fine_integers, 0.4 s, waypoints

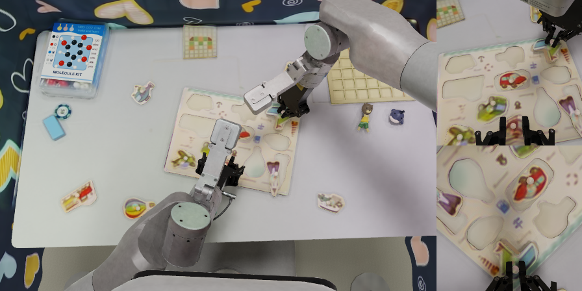R 448 -128 41, -17 19 -97, 84 54 -4, 9. L 320 10 82, 64 -23 -73, -33 -94 1, 22. Camera 135 13 839, 28 1 -96, 1 -100 -1
44845,-12838,4100,-14015,-25358,-1240,861,31952,1005,8243,27701,-4671,10849,2157

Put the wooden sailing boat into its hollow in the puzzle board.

44854,-12817,3621,-13980,-25362,-1221,0,32021,1045,8272,27709,-4712,10901,2224
